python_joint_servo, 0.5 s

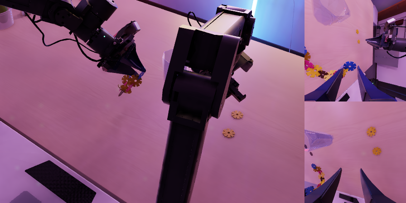R joints 15 105 91 -58 -12 29, 385 -162 120, 18 29 -94, -20 -92 -32, 45. L joints -34 88 62 -17 22 -49, 310 3 150, 31 -70 -64, -4 -69 72, 31. Camera -268 -476 707, 60 45 -66, 60 -80 0
right.servo_j([0.254, 1.826, 1.581, -1.009, -0.206, 0.505])
right.gripper.move(0.045)
left.servo_j([-0.591, 1.542, 1.085, -0.304, 0.389, -0.861])
left.gripper.move(0.031)

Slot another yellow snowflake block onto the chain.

right.servo_j([0.167, 2.086, 1.750, -1.190, 0.023, 0.396])
right.gripper.move(0.046)
left.servo_j([-0.614, 1.491, 1.005, -0.235, 0.363, -0.548])
left.gripper.move(0.000)
